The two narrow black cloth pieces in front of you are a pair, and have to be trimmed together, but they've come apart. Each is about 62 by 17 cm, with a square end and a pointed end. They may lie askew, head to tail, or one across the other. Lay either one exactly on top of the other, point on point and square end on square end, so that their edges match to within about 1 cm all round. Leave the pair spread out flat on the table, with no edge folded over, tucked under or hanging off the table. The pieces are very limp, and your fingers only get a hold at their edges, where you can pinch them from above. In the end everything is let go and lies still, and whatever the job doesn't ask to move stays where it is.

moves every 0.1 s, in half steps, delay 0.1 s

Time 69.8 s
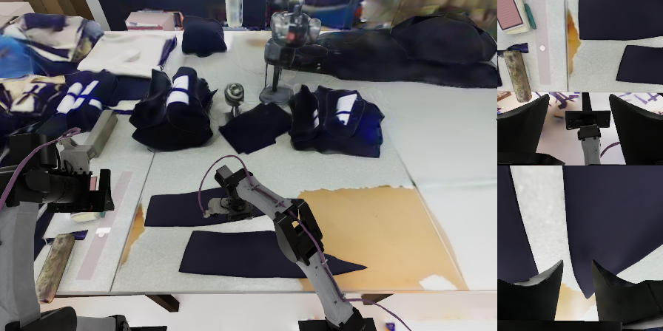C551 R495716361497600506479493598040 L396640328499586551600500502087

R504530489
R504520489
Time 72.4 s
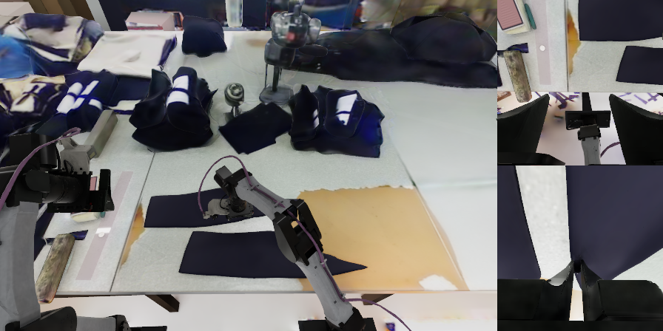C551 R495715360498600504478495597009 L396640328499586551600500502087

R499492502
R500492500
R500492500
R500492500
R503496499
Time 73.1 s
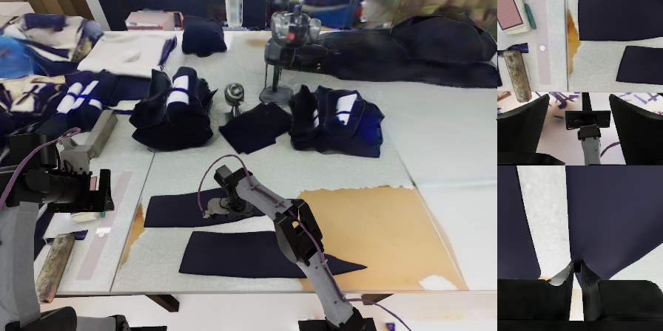C551 R495713360497600505478494597009 L396640328499586551600500502087

R503502499
R503504499
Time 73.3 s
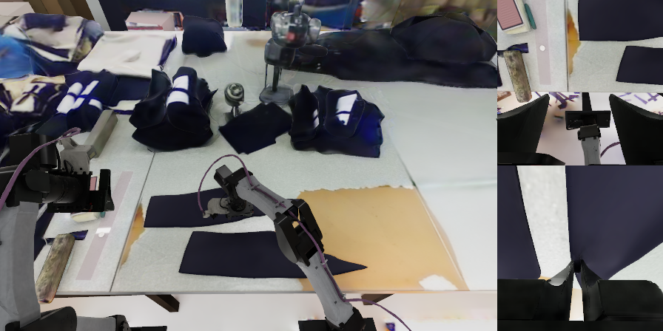C551 R495713360497600505478494597009 L396640328499586551600500502087

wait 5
R503484499
R503466499
R514462484495504496492
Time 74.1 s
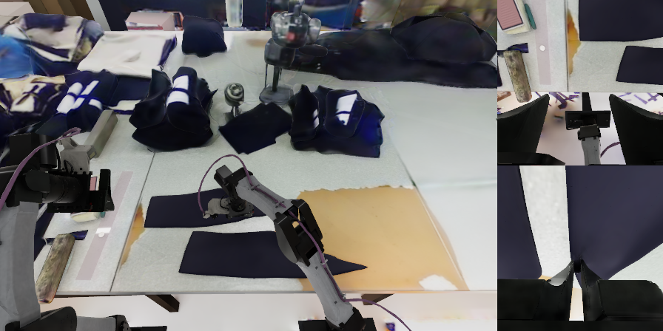C551 R496712359499600503478497598009 L396640328499586551600500503087

R522464472491506495492
R539476454493508496492
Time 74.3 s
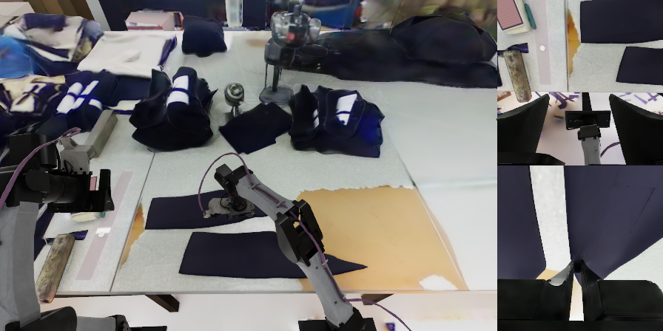C551 R498709357501600501479500598009 L396640328499586551600500503087

R546486444498508499492
R539494454499506502492
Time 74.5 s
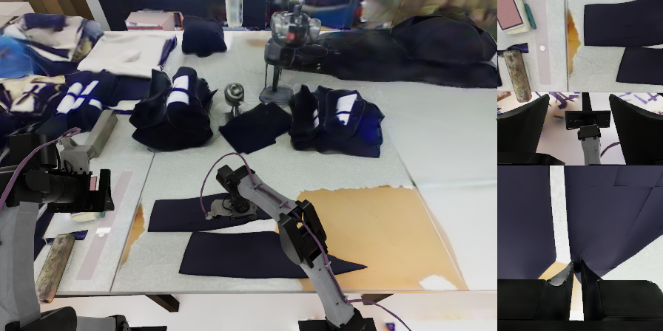C551 R502708352502600499481501598009 L396640328499586551600500503087

R539498452499508502492
R543506447497508501492
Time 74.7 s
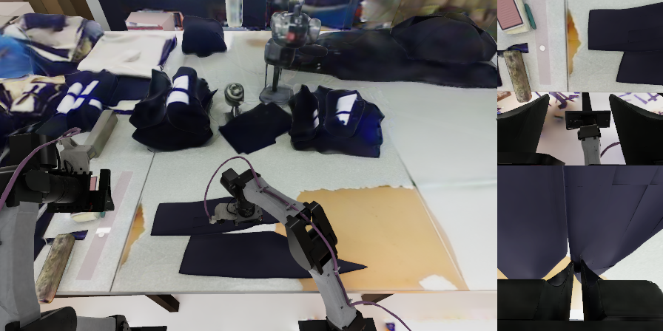C551 R505706348501600500482500598009 L396640328499586551600500503087

R546508444496508499492
R546504444498510499492
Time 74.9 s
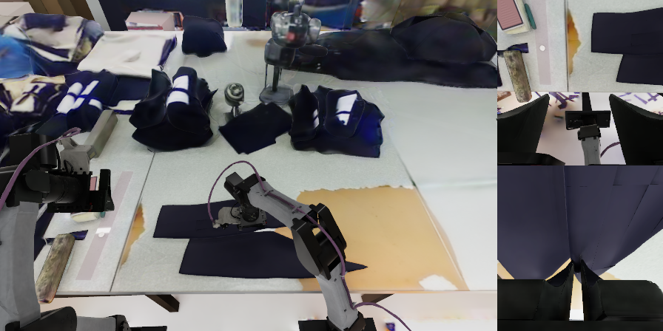C551 R509706343502600499484501599009 L396640328499586551600500503087

R547504442499510502492
R547506442499510502492
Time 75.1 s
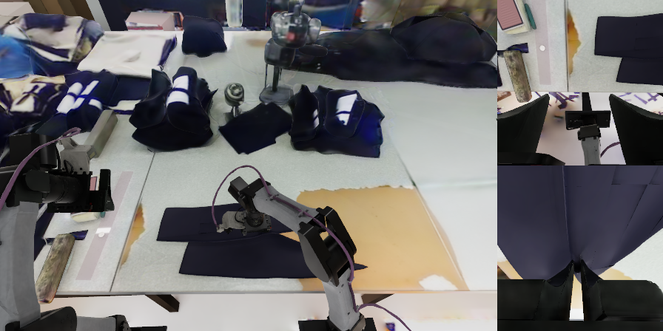C551 R513706338502600499486501599009 L396640328499586551600500503087

R549508440497510501492
R550510437498510499492
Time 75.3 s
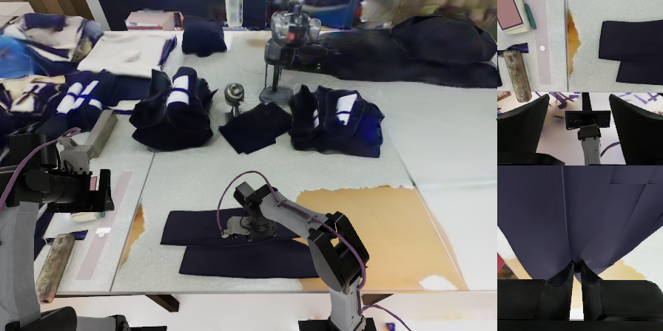C551 R517706333501600500488500599009 L396640328499586551600500503087

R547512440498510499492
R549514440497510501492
